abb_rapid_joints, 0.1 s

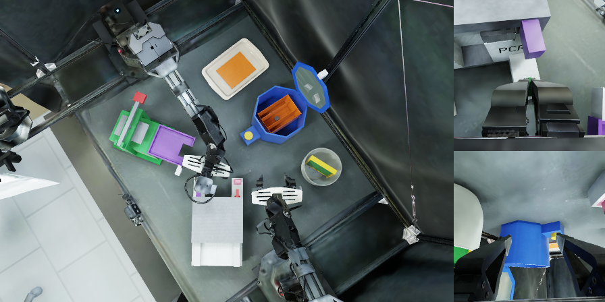R joints -15 -17 55 -36 22 -134, 133 -172 99, 35 45 -82, -84 53 -8, 64. L joints 4 31 -2 -39 52 68, -76 -49 56, -50 -25 -83, -67 72 18, 0. Camera -63 -163 1283, 10 12 -99, 83 -56 1
T_ROB_R: MoveAbsJ [-15.1,-17.4,55.5,-36.0,22.0,-134.1], vmax, fine, tool0;
T_ROB_R: g_MoveTo 63.9;
T_ROB_L: MoveAbsJ [3.7,31.0,-2.0,-38.8,52.4,68.5], vmax, fine, tool0;
T_ROB_L: g_MoveTo 0.0;

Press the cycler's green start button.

T_ROB_R: g_MoveTo 64.6;
T_ROB_L: MoveAbsJ [3.6,31.7,-1.3,-39.0,51.7,69.5], vmax, fine, tool0;
